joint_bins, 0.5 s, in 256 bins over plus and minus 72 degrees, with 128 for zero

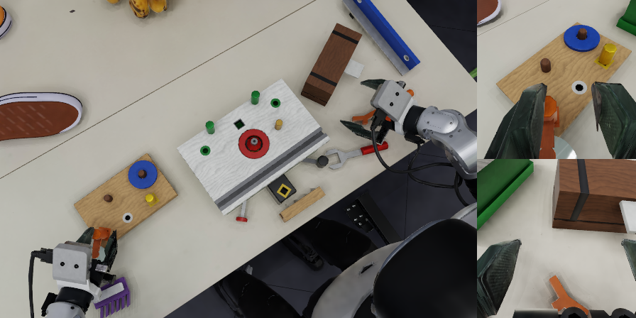R joints 11 -41 -23 -37 25 48 29, 263 -235 55, 80 26 -54, 41 -90 16, 82. L joints -28 64 -3 38 -33 6 -71, 336 286 81, 62 -62 -48, -71 -70 -1, 35. Camera 164 128 771, 20 -15 -97, -59 -81 1

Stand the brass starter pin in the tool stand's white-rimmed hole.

128 128 128 128 128 128 128 255 144 129 134 78 115 156 159 111
